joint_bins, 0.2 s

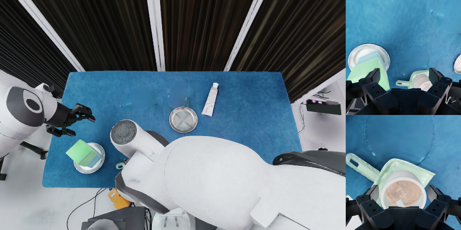R joints 34 13 13 -142 -9 155 -39, 315 109 64, 2 0 -100, 76 -65 1, 85. L joints 28 -12 -10 -148 -25 127 -41, 396 315 186, -1 -32 -95, 51 -82 27, 85. Camera 166 -11 845, 39 -1 -92, 0 -100 1

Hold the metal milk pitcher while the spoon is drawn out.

125 116 130 133 147 106 120 255 128 128 128 128 128 128 128 255
